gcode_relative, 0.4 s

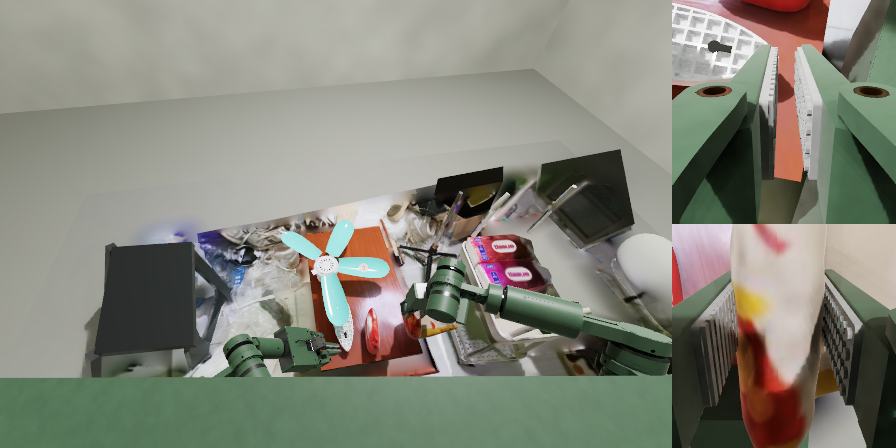R 441 -240 135, 9 0 -100, 1 -100 0, 31. L 342 2 127, 20 -55 -81, -94 -33 -1, 8. Base. Camera 114 2 1004, 62 -1 -79, 0 -100 0

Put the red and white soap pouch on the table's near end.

T1 G91 G1 X-4.4 Y47.4 Z-50.7 A0.0 B0.0 C0.2 S12.6
T2 G91 G1 X0.0 Y0.0 Z0.0 A0.0 B0.0 C0.0 S6.9
